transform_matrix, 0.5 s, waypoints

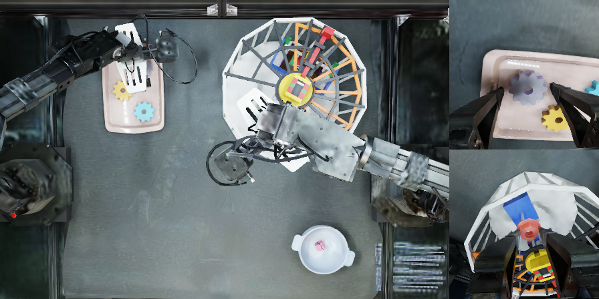R 133 -91 216, 0 1 -100, 78 62 0, 24. L 292 202 14, 1 -9 -100, -98 -19 1, 62. Camera 113 0 897, -3 -1 -100, 0 -100 1
right matrix: -0.620 0.785 -0.001 0.133 0.785 0.620 0.007 -0.091 0.006 0.003 -1.000 0.216; gripper: 0.024
left matrix: 0.186 -0.982 0.009 0.292 -0.979 -0.186 -0.085 0.202 0.085 0.007 -0.996 0.014; gripper: 0.062

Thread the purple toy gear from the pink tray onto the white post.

right matrix: -0.629 0.778 0.010 0.109 0.778 0.629 -0.014 -0.022 -0.017 -0.001 -1.000 0.225; gripper: 0.013
left matrix: 0.189 -0.982 0.006 0.291 -0.979 -0.189 -0.082 0.203 0.082 0.010 -0.997 0.013
